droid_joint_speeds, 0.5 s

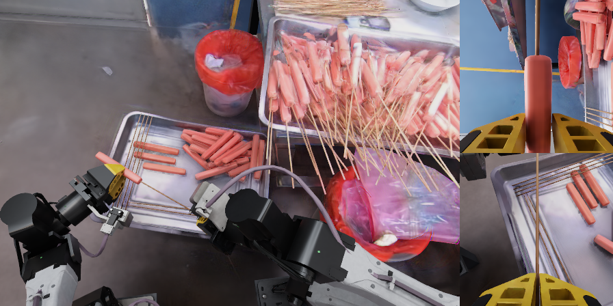R joints 55 47 48 -40 1 0, 156 -8 419, 46 64 -62, 82 -58 1, 1. L joints 20 53 19 28 68 97, 272 165 418, 66 -75 -4, -2 5 -100, 17. Camera -13 -8 995, 47 -11 -87, -12 -99 6

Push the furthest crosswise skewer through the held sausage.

[-0.01, 0.22, 0.06, 0.20, 0.00, 0.00, 1.00, -0.25, -0.31, -0.09, -0.19, -0.24, -0.04, 0.85]
